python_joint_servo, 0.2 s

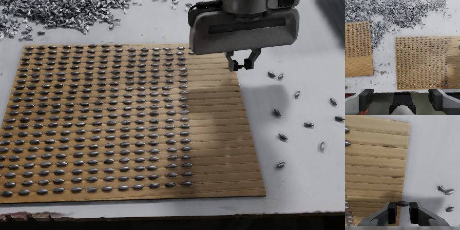R joints 3 25 4 -134 -4 136 49, 423 -176 46, -37 -7 -92, 13 -99 2, 18. L joints 0 -39 0 -159 0 120 46, 329 234 317, 1 0 -100, -1 -100 0, 78. Camera -4 -14 499, 56 -4 -83, -3 -100 3
right.servo_j([0.059, 0.428, 0.068, -2.336, -0.078, 2.372, 0.850])
right.gripper.move(0.018)
left.servo_j([0.008, -0.683, 0.003, -2.768, -0.002, 2.094, 0.804])
left.gripper.move(0.078)

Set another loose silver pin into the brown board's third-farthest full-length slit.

right.servo_j([0.082, 0.412, 0.078, -2.370, -0.068, 2.467, 0.893])
right.gripper.move(0.015)
